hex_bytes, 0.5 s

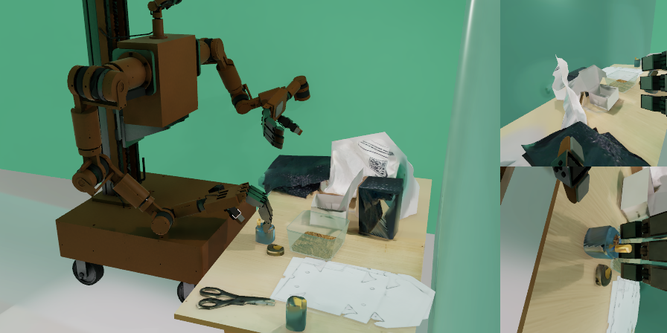R -8 858 1761, 24 96 12, -57 4 82, 79, tips -131 -43 140, -183 -133 130, -159 -162 127, -134 -188 114. L 200 647 2239, 89 36 -30, -18 -32 -93, 121, tips -131 38 143, -217 178 106, -192 209 104, -162 233 93. Camera 915, 0 34 94, 100 0 0

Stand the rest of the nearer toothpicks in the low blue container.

81584375B7F280B8023FC80581580F7A57C07E779C7B37E57A87B87E7800800800800800800000800800800800800800800800800800800800
